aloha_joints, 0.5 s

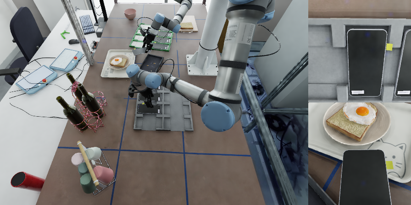R joints 28 -59 91 -61 87 50, 507 -108 74, 43 19 -88, 39 -92 -1, 76. L joints -54 -99 -101 -84 -137 -35, 410 489 98, -32 -1 -95, 1 -100 1, 88. Camera 369 1127 995, 3 -58 -82, -100 -4 -1
[-0.945, -1.728, -1.756, -1.467, -2.389, -0.603, 1.00, 0.493, -1.038, 1.587, -1.073, 1.518, 0.869, 0.87]

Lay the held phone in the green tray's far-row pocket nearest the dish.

[-0.946, -1.727, -1.757, -1.462, -2.385, -0.585, 1.00, 0.568, -1.208, 1.677, -1.197, 1.444, 1.285, 0.41]
